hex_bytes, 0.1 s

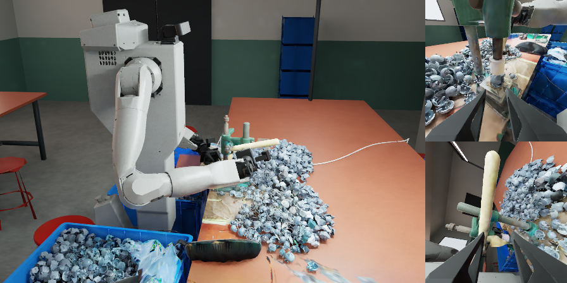R 161 672 1649, 20 10 97, 35 92 -17, 51. L 27 798 1862, 52 19 -83, -85 0 -53, 38. Camera 899, 0 34 94, 100 0 0

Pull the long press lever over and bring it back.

8987E18448657C38AF6C28008008008008008008F3
